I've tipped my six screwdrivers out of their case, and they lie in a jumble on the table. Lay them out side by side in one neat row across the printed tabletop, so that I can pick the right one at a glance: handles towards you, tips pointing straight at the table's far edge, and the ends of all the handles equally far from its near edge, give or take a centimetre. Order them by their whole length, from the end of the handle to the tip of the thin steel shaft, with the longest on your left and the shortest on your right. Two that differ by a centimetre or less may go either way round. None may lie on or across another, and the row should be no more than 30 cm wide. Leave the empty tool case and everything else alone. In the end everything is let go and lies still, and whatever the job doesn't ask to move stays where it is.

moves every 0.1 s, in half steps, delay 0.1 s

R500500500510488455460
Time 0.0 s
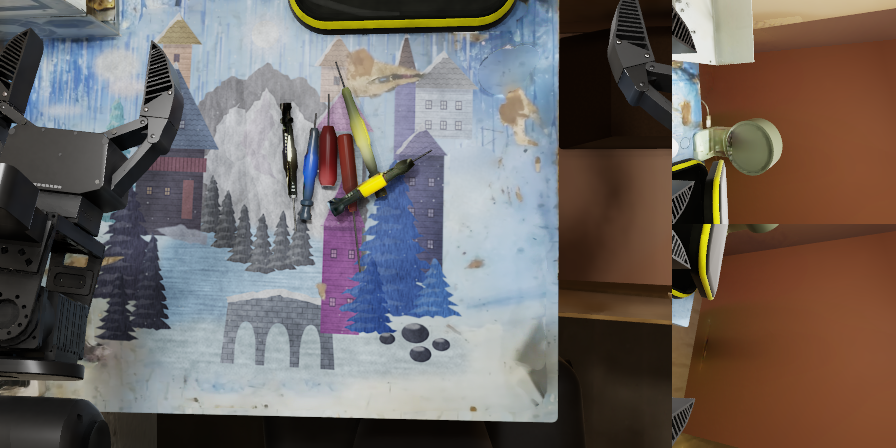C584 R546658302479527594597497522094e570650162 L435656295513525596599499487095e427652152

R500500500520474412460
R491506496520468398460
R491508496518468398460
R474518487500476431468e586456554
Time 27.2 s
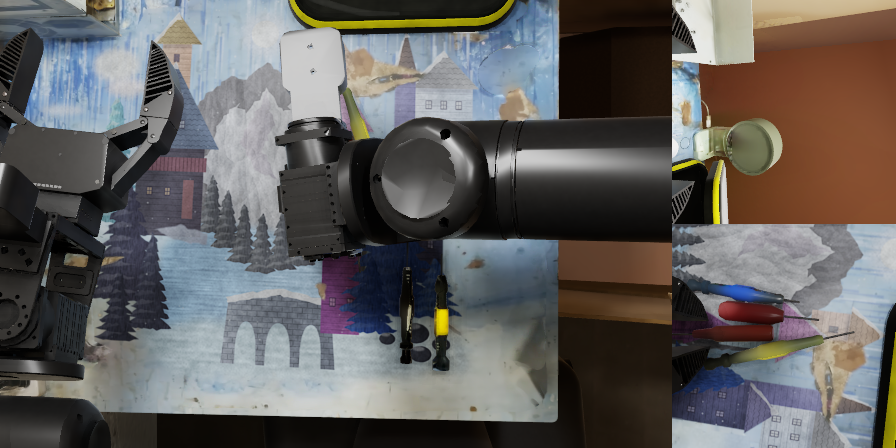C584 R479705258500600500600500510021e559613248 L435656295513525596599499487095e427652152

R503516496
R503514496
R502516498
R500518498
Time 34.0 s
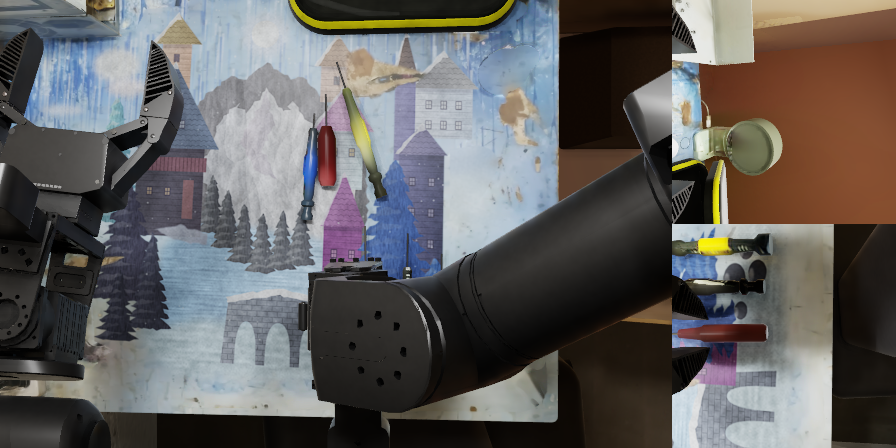C584 R483708232501600499400501500022e549596254 L435656295513525596599499487095e427652152

R497478495
R495492495
R500500498
hold
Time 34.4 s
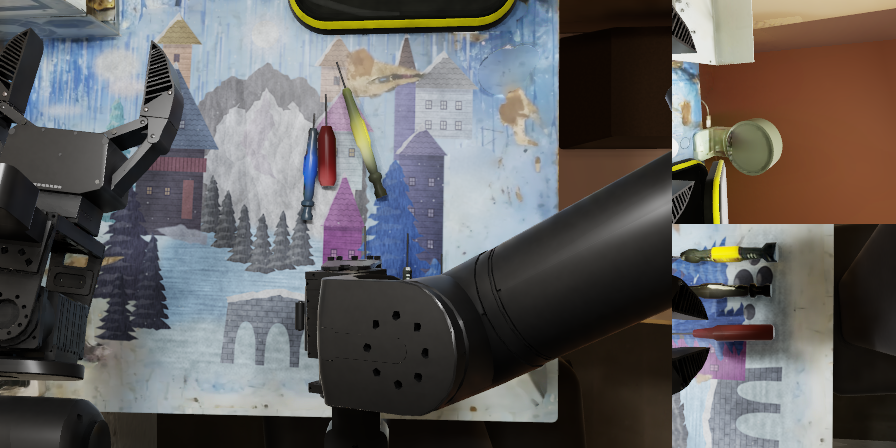C584 R483704232500600499400500500022e553597254 L435656295513525596599499487095e427652152

hold
R500500524500494500500
R500500547500488500500
R499500573502488500500
R500500577502488500500e518504499
R500498579504488501500e517512497
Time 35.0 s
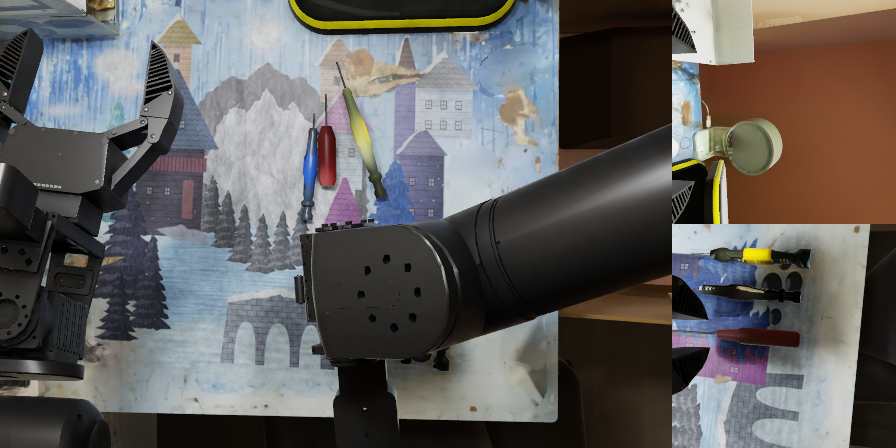C584 R483704241500600498400500490022e553595255 L435656295513525596599499487095e427652152

R499500573502490500500
R497500573500488500500
R496498577502488500500
R497498573502490500500e492512497
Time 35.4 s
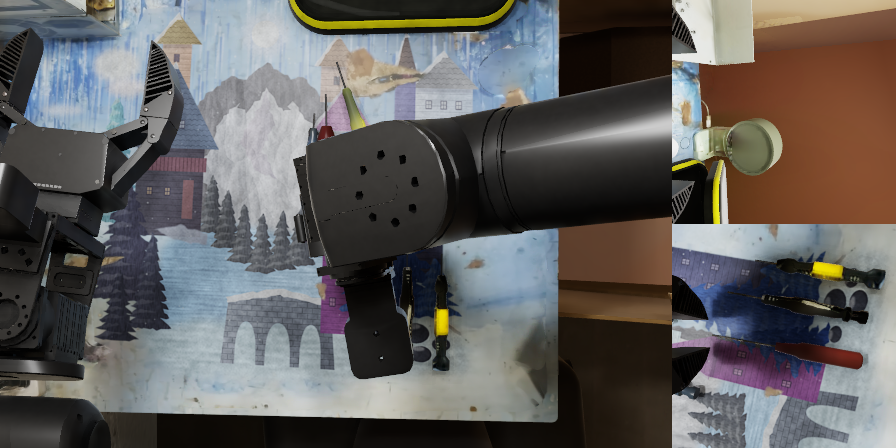C584 R483705253500600498402500482022e554595254 L435656295513525596599499487095e427652152

R499498561502490500500e497522495
R498502544500494500500
R497500528
R496498522502498500500
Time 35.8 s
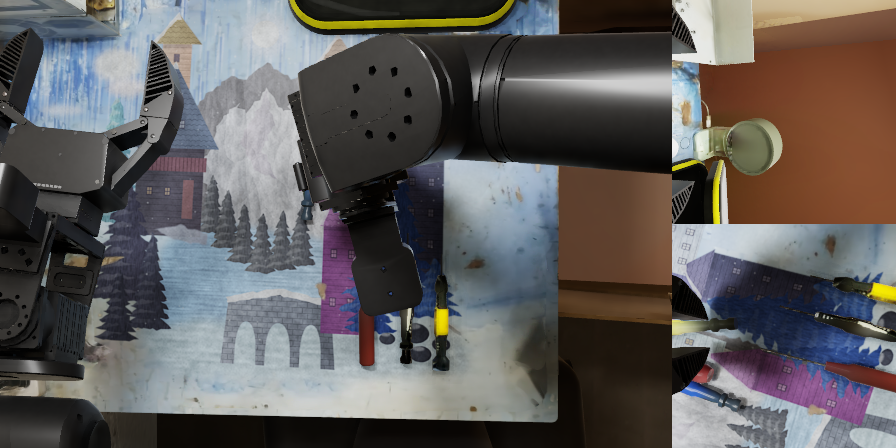C584 R483705265501600499403501475023e552597254 L435656295513525596599499487095e427652152

R498498524500496502500e499514496
R497498526500496500500e499518496
R499502518500498500500
R499500516
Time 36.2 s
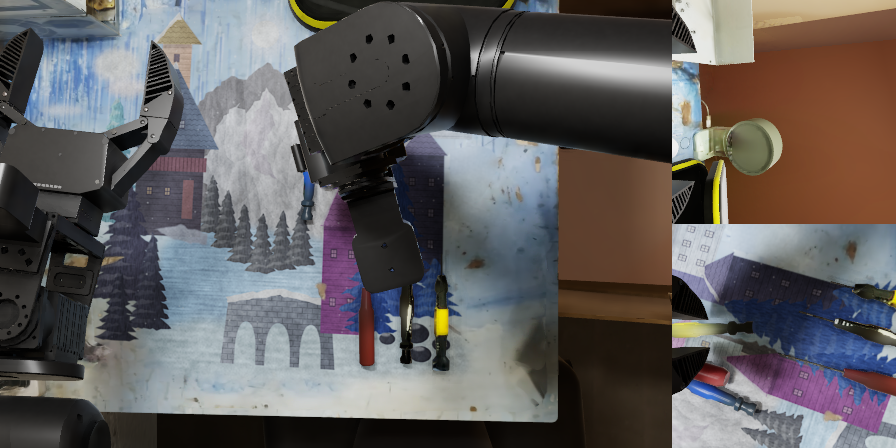C584 R483704270501600500404501472023e551599253 L435656295513525596599499487095e427652152

R497500516500498502500
R497500516500496500500
R499498516e497516495
R498498512e503516496
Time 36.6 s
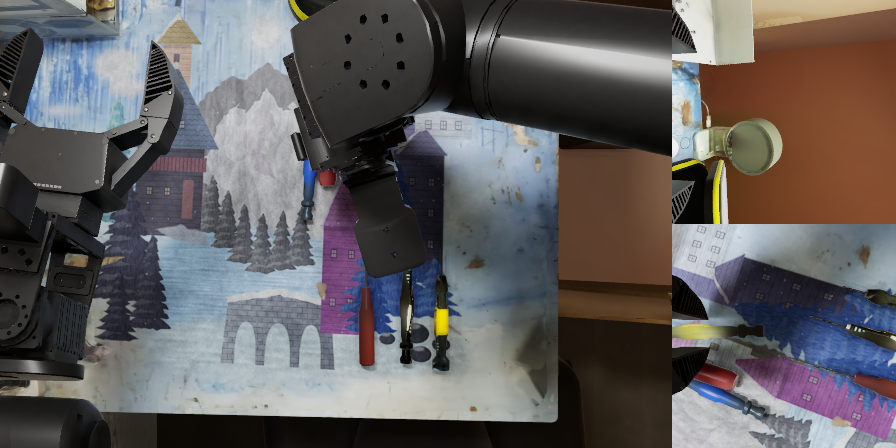C584 R483705272501600500405501469023e549600253 L435656295513525596599499487095e427652152

hold
hold
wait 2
R500506500
R500512500
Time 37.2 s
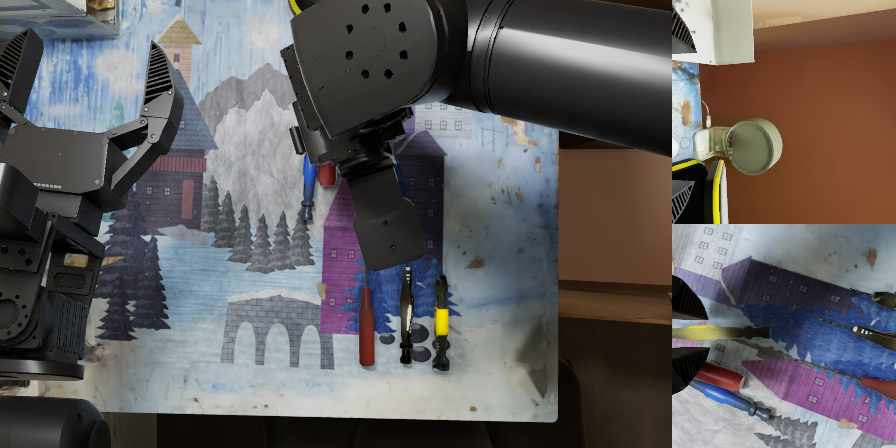C584 R482705273501600500405501470023e549602253 L435656295513525596599499487095e427652152

R500512498
R502512498
R502514498e503522492
R500512498e505524493
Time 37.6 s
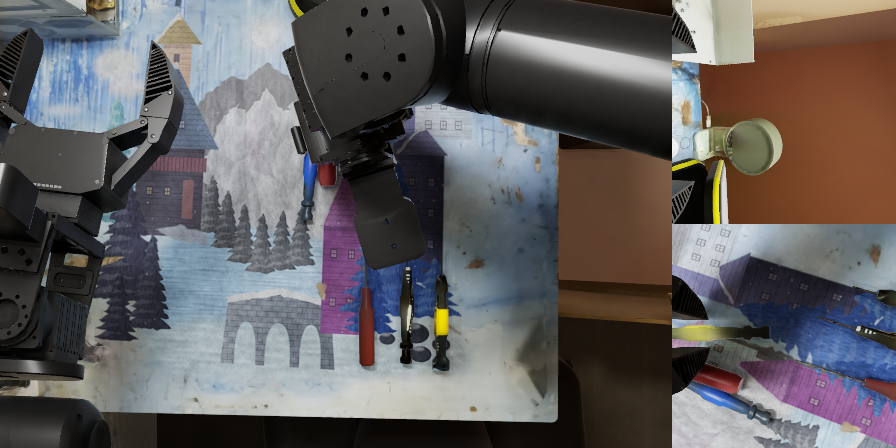C584 R483707274501600500405501469023e548603252 L435656295513525596599499487095e427652152

R498512498
R500512502
R498510500
R498512498
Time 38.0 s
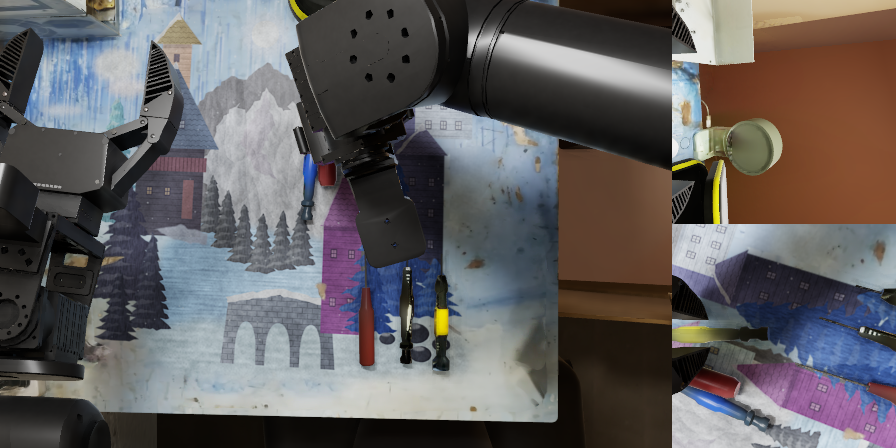C584 R483709274501600500405501470023e548606251 L435656295513525596599499487095e427652152

R502514498
R502512498e505518493
R500508498e505518493
R496504497
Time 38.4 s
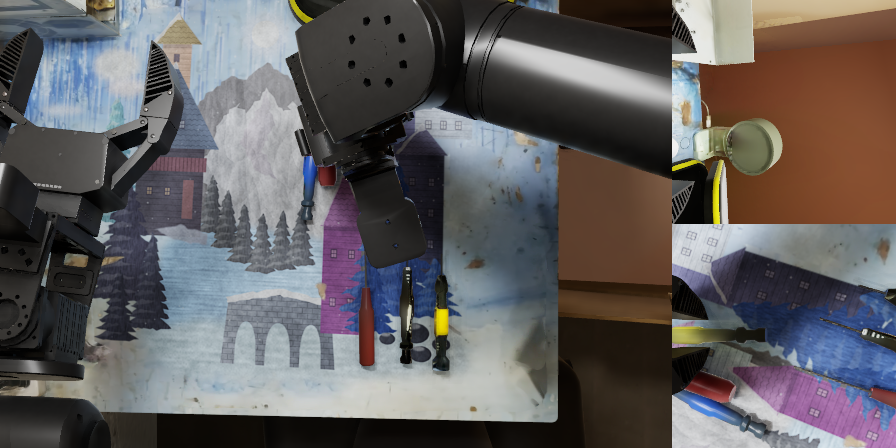C584 R483711274501600500405501469023e547608250 L435656295513525596599499487095e427652152

R502502500500500502477
R502502500500500500477
R502500500500500500485
R500500500500500500487
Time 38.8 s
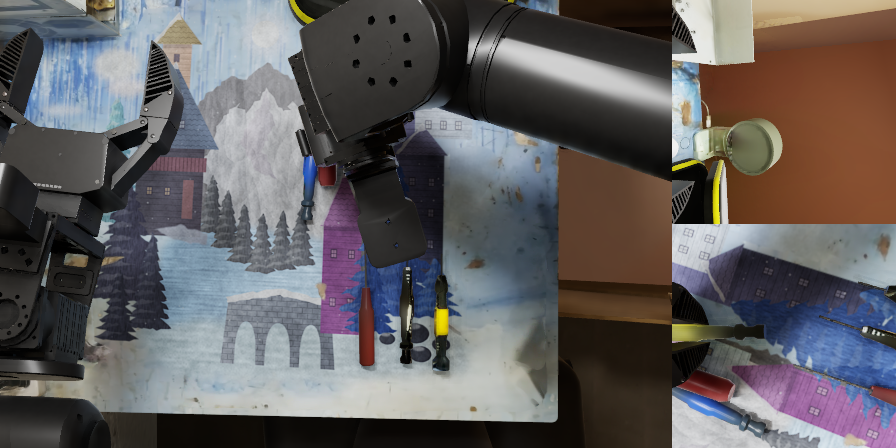C584 R483712274500600500405500469014e548609250 L435656295513525596599499487095e427652152

R500500498500500500486
R500500498500500500486
R500494500
R500488500
R498484502
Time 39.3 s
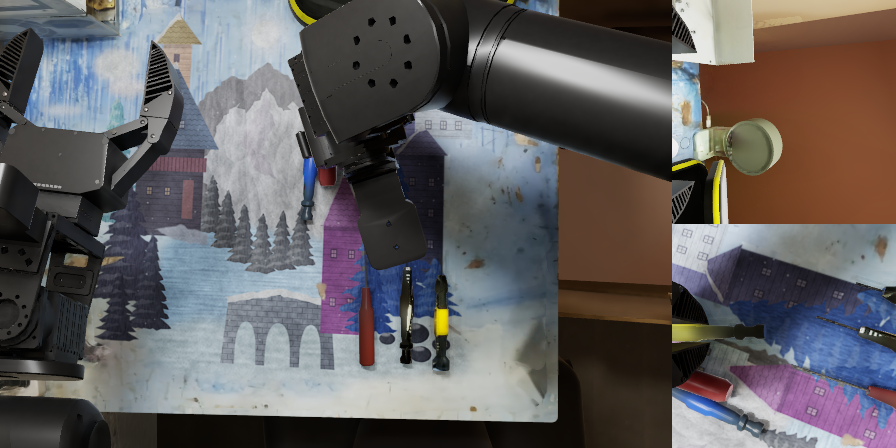C584 R483711273501600500405500469014e548609250 L435656295513525596599499487095e427652152

R497482504
R499484504
R499490504e509506497
R499496504e507508497
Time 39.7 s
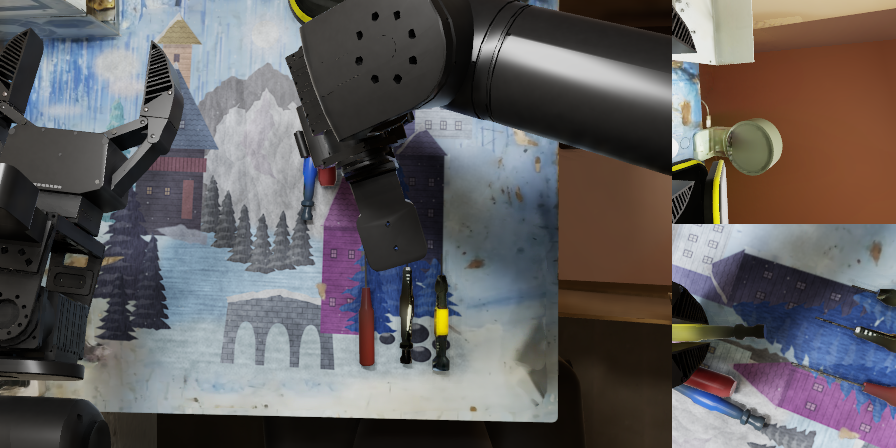C584 R483709273501600500405500469014e549608250 L435656295513525596599499487095e427652152

hold
hold
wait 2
R498484487500504500490
R495468473
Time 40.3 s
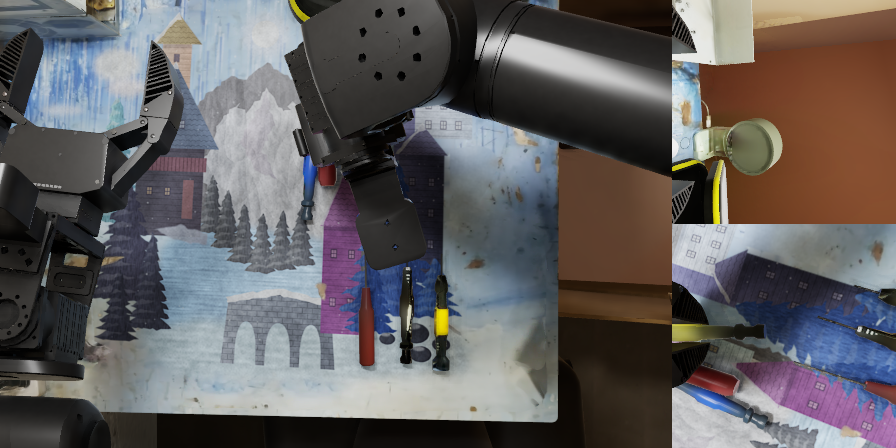C584 R483708273501600500405501470014e550609250 L435656295513525596599499487095e427652152

R485472447500508502490
R479484433500512502490
R480496419498512502490
R480498421498512502490
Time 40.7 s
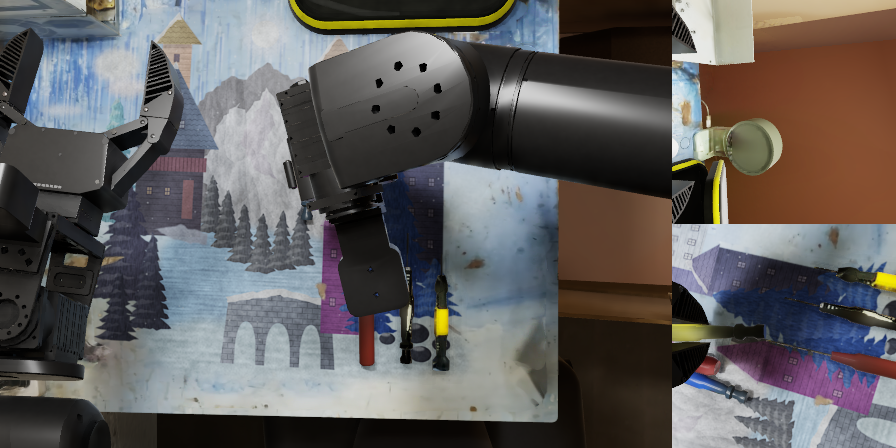C584 R481704264501600501403501478014e556612249 L435656295513525596599499487095e427652152

R483498424498514502490e518542477
R483498424498514502490e515544474
R482500422496514501490
R481500423498512502490
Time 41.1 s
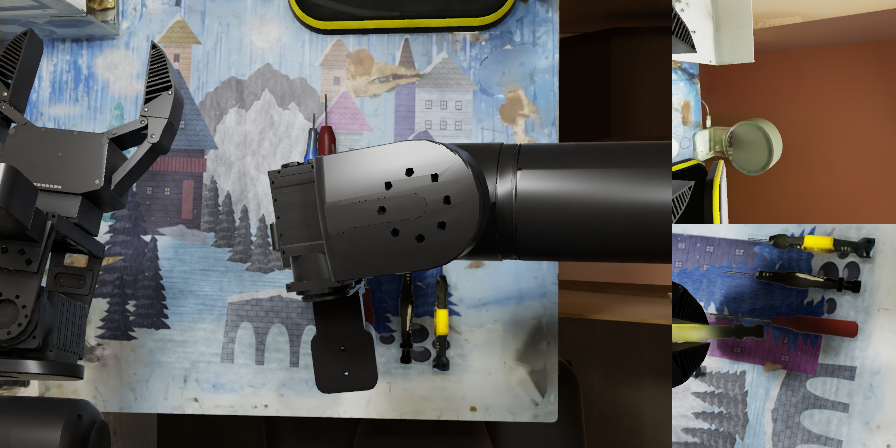C584 R478703251501600500401501487014e559618245 L435656295513525596599499487095e427652152

R483504426500512502490
R484510422498512500490
R491508448496506499490
R492520464498502502490
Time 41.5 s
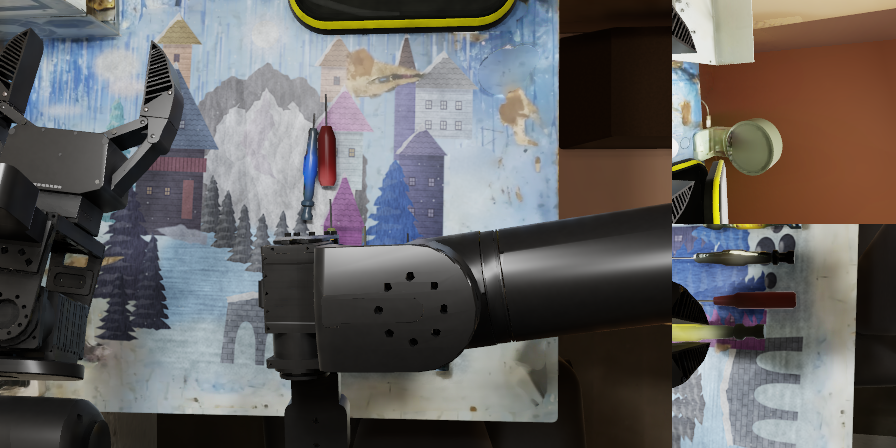C584 R475704237501600500400501498014e559625241 L435656295513525596599499487095e427652152

R494532475500506500490
R498526475
R498518487
R498520498
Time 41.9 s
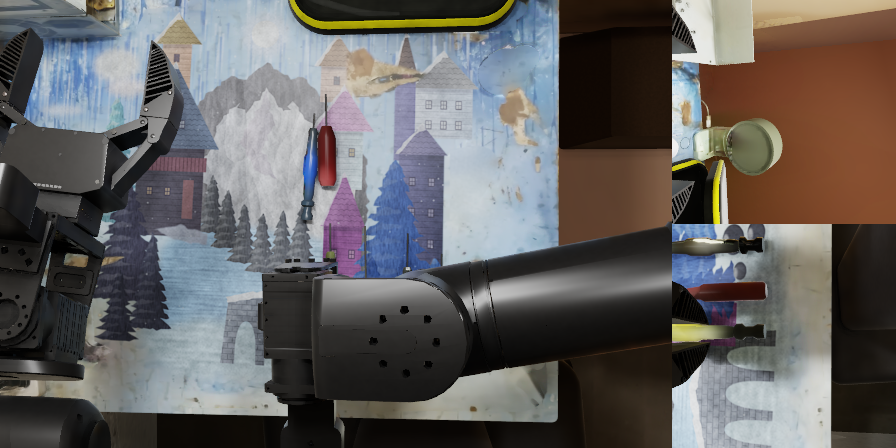C584 R474709231500600499400500501014e558628238 L435656295513525596599499487095e427652152

R499514496500500500514
R501504496500500500509
R498500498500500500507
hold
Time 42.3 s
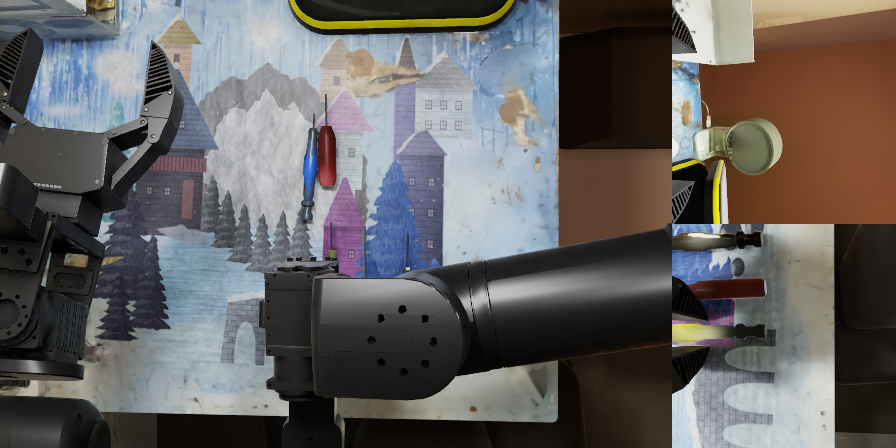C584 R474711232500600499400500501021e558629237 L435656295513525596599499487095e427652152

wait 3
R500490498
R500480498
R500468500
R499460506
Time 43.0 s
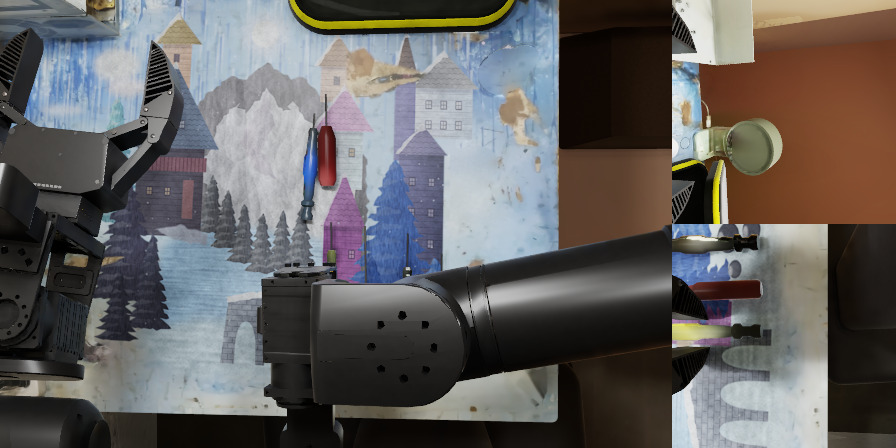C584 R474709231500600499400501501022e558629238 L435656295513525596599499487095e427652152

R499474506
R499490506
R501498504
R501496504
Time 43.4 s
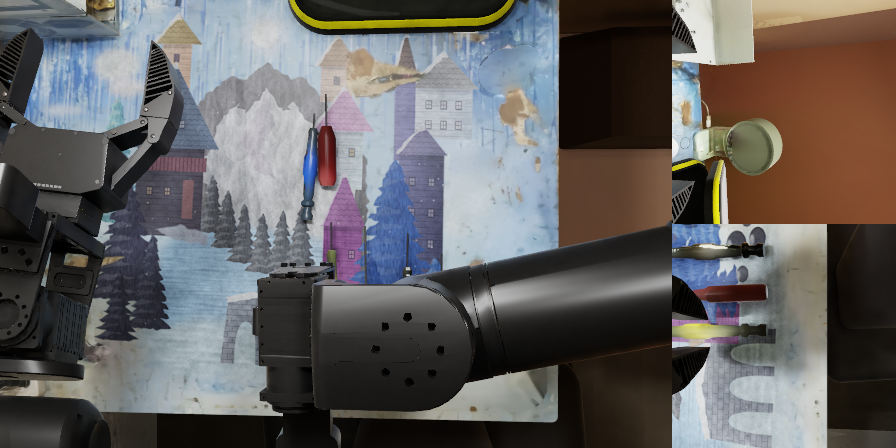C584 R473705231500600499400500501022e558628239 L435656295513525596599499487095e427652152

R501496504
R500498502
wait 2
R500500520
R500500543
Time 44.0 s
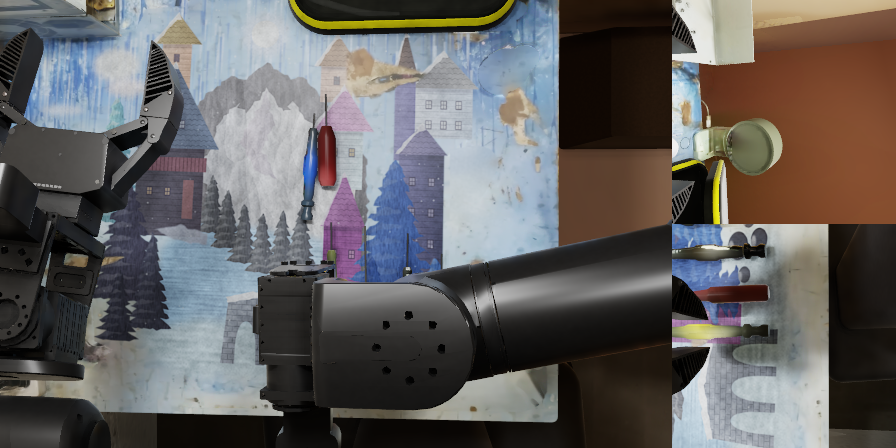C584 R474705232500600498400500501022e558627239 L435656295513525596599499487095e427652152

R499498563
R500500567
R500500569502500500500
R500498567
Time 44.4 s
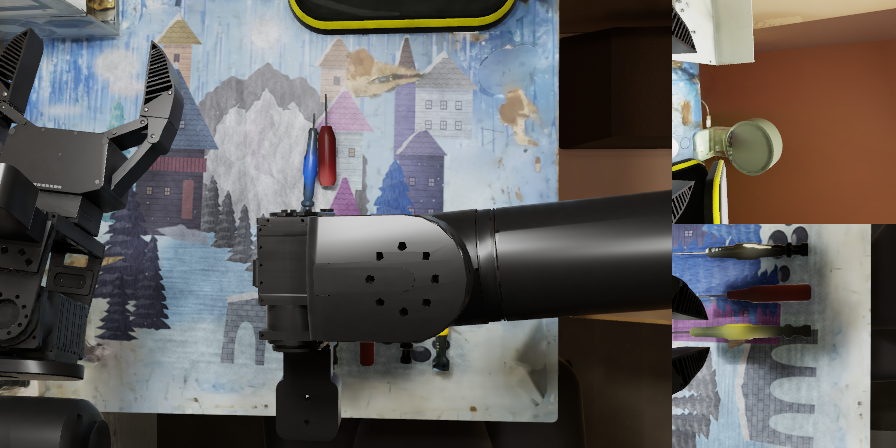C584 R474705243500600498400500501022e558624242 L435656295513525596599499487095e427652152

R500498567
R500500567
R499500561
R499498553502500500500
